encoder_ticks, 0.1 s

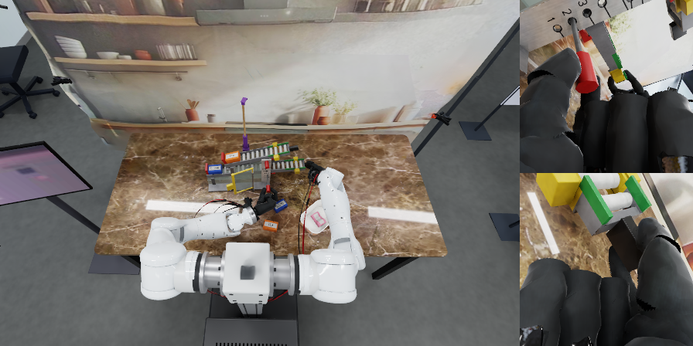R joints -68 -66 77 -75 70 45 -36, 604 -257 111, 94 33 -2, 0 7 100, 22, tips 12 -125 206, 16 -160 190, -24 -127 100, -12 -128 91, 9 -120 81. L joints 52 -68 3 -71 156 26 -16, 473 -62 81, 98 -3 -20, 2 -97 26, 15, tips -16 131 201, -10 148 190, -28 125 101, -16 123 93, 2 118 87. Camera -164 -33 1264, 53 1 -85, 3 -100 0
1271,1299,2922,1198,2840,2559,1639,22,12,-125,206,16,-160,190,-24,-127,100,-12,-128,91,9,-120,81,2636,1277,2086,1237,3825,2348,1868,15,-16,131,201,-10,148,190,-28,125,101,-16,123,93,2,118,87

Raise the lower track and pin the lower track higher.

1271,1299,2922,1199,2840,2560,1639,0,11,-125,206,16,-160,190,-24,-127,100,-12,-128,91,9,-120,81,2624,1252,2076,1290,3809,2365,1888,0,-17,131,201,-10,148,190,-28,125,101,-16,123,93,2,118,86
